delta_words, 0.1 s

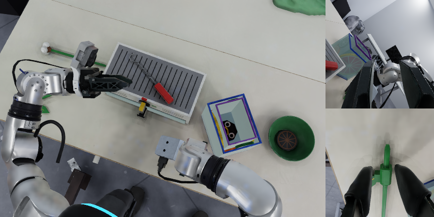R 75 809 75, 2 100 -2, 35 2 94, 27. L -80 617 225, 99 -14 -6, -15 -85 -51, 29. Camera 827, 0 96 26, 100 0 0

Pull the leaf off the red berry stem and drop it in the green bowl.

R down 3 away 1 tipaway 1 close 3 L right 0 tipaway 0 open 1
